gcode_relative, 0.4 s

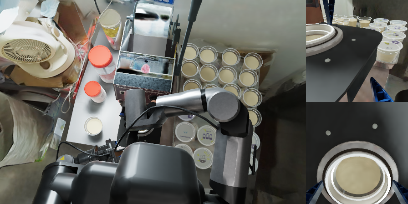R 255 54 192, 0 -1 -100, 12 99 -1, 100. L 144 82 132, 46 -87 -16, -88 -47 0, 41. Camera 132 -17 1128, 23 3 -97, 15 -99 0

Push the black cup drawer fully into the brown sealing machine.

T1 G91 G1 X-2.6 Y-0.5 Z28.9 A0.0 B0.0 C0.0 S101.0
T2 G91 G1 X0.0 Y0.0 Z0.0 A0.0 B0.0 C0.0 S39.3
